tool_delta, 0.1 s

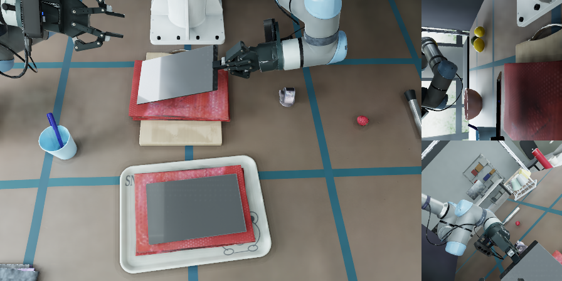R -182 507 509, 97 24 4, -15 73 -67, 39. L 48 649 522, -96 29 0, 29 96 0, 5. Camera 799, 4 91 41, 100 -5 0

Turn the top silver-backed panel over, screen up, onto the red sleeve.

R499502500499500563502 L500514504497500500495
